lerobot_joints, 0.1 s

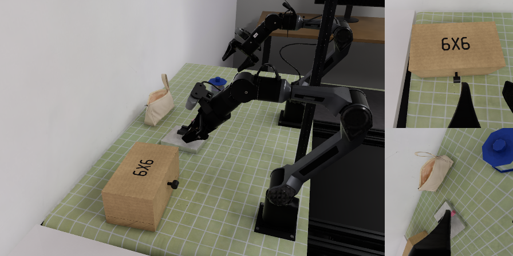R joints 4 58 -53 6 51 61, 268 -264 245, 64 13 -76, -64 -45 -62, 82. L joints 1 56 -51 0 49 -1, 260 307 248, 71 1 -70, 5 -100 4, 41. Camera 0 1059 745, 27 -81 -52, -95 -32 0
{"right_j1.pos": 3.8, "right_j2.pos": 58.5, "right_j3.pos": -52.6, "right_j4.pos": 5.6, "right_j5.pos": 51.4, "right_j6.pos": 61.1, "right_grip.pos": 82, "left_j1.pos": 0.8, "left_j2.pos": 55.9, "left_j3.pos": -51.1, "left_j4.pos": -0.4, "left_j5.pos": 48.6, "left_j6.pos": -0.9, "left_grip.pos": 41}

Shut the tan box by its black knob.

{"right_j1.pos": 2.1, "right_j2.pos": 56.5, "right_j3.pos": -52.3, "right_j4.pos": 2.5, "right_j5.pos": 49.6, "right_j6.pos": 60.8, "right_grip.pos": 82, "left_j1.pos": 0.1, "left_j2.pos": 55.5, "left_j3.pos": -51.7, "left_j4.pos": 0.1, "left_j5.pos": 48.7, "left_j6.pos": -1.4, "left_grip.pos": 42}
